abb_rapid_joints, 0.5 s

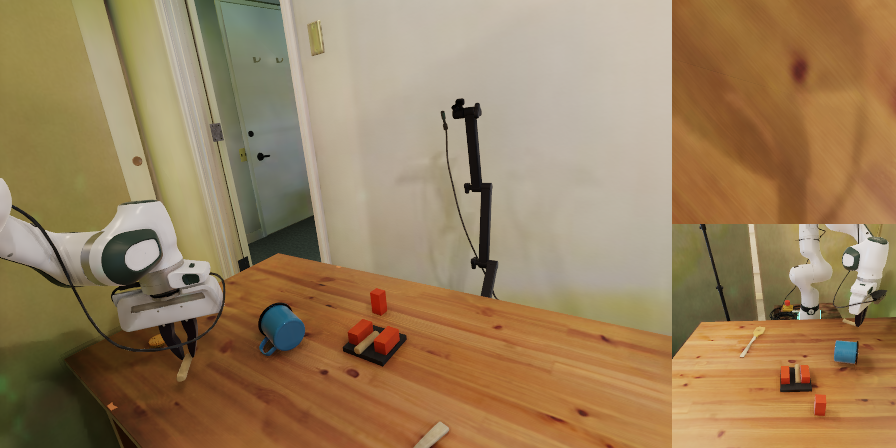R joints 8 -17 14 -146 3 131 18, 398 160 57, 1 0 -100, 73 -68 1, 16. Camera 90 -547 506, 75 60 -29, 59 -80 -13
MoveAbsJ [8.2,-17.4,13.9,-145.9,2.5,130.9,18.4], vmax, fine, tool0;
g_MoveTo 16.4;

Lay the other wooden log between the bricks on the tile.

MoveAbsJ [-1.5,-10.5,6.4,-132.8,-0.7,124.3,21.8], vmax, fine, tool0;
g_MoveTo 1.5;
